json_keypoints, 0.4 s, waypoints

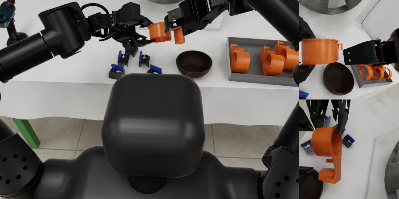R 541 -58 196, 43 47 -77, 39 -87 -31, 67. L 568 20 165, 49 -76 -42, -75 -12 -65, 47. Camera -216 -22 685, 68 5 -74, 5 -100 -2
{"right": {"points": [489.0, -113.6, 288.3, 523.9, -19.8, 209.1, 557.7, -95.3, 182.3]}, "left": {"points": [509.1, 111.9, 215.9, 543.1, 16.5, 143.5, 592.9, 24.5, 186.9]}}

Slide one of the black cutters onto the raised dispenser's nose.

{"right": {"points": [457.5, -107.1, 168.3, 478.0, -16.1, 85.1, 531.3, -60.9, 78.6]}, "left": {"points": [483.9, 162.9, 183.9, 548.1, 69.6, 142.9, 563.9, 78.4, 152.8]}}
